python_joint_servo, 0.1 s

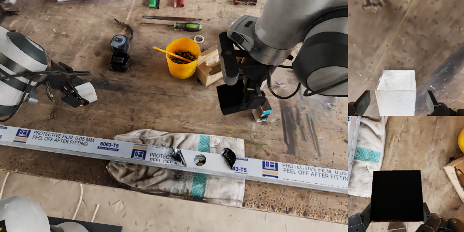R joints 115 -81 -87 -135 -79 100 -31, 439 -109 134, -1 11 -99, 98 18 1, 77. L joints 34 20 -19 -142 -43 160 -63, 467 393 25, 17 -30 -94, 87 49 0, 89. Camera 77 7 698, 44 9 -89, 12 -99 -5
right.servo_j([2.011, -1.413, -1.517, -2.361, -1.371, 1.737, -0.539])
right.gripper.move(0.077)
left.servo_j([0.596, 0.350, -0.333, -2.476, -0.753, 2.801, -1.092])
left.gripper.move(0.089)

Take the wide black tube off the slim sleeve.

right.servo_j([1.923, -1.512, -1.665, -2.383, -1.384, 1.956, -0.661])
right.gripper.move(0.037)
